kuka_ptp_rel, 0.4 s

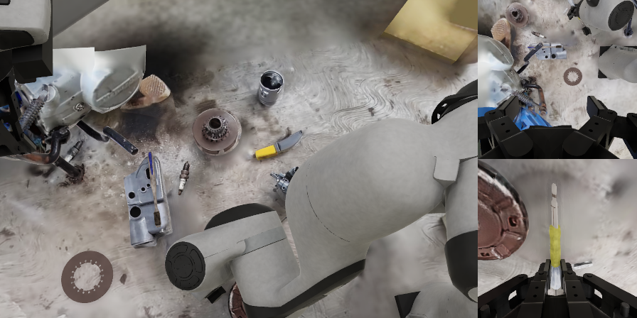R joints 52 20 15 -140 -38 137 -66, 200 45 29, 22 -35 -91, 85 52 0, 11. L joints 0 -43 0 -125 0 82 45, 299 304 521, 0 -1 -100, -100 2 0, 85. Camera 0 104 1019, 37 -6 -93, -17 -99 0

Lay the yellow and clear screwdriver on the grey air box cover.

R: PTP_REL {A1 -0.34, A2 -0.29, A3 2.20, A4 5.18, A5 0.10, A6 -3.16, A7 -9.51}
R: GRIP(0.0)
